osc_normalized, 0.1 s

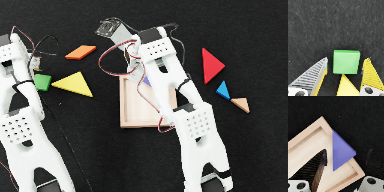R 279 -13 41, 15 7 -99, 85 -53 9, 44. L 264 216 26, 4 2 -100, 98 -17 4, 39. Camera -17 5 540, 43 -4 -90, -2 -100 3

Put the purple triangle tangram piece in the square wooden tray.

[0.000, 0.000, 0.000, -0.002, 0.004, 0.000, 0.22, 0.000, 0.000, 0.000, 0.000, 0.000, 0.000, 0.30]
